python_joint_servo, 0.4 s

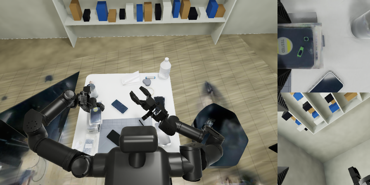R joints -30 -48 58 -120 106 19 14, 499 19 336, 73 64 26, -67 56 50, 108. L joints 75 113 67 -95 151 52 53, 452 316 109, 10 -5 -99, 6 -100 6, 92. Camera -138 -15 1227, 56 0 -83, -2 -100 -2
right.servo_j([-0.521, -0.843, 1.009, -2.103, 1.857, 0.338, 0.236])
right.gripper.move(0.108)
left.servo_j([1.303, 1.966, 1.169, -1.655, 2.639, 0.914, 0.929])
left.gripper.move(0.092)

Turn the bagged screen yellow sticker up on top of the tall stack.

left.servo_j([1.276, 1.951, 1.125, -1.617, 2.627, 1.005, 0.953])
left.gripper.move(0.050)
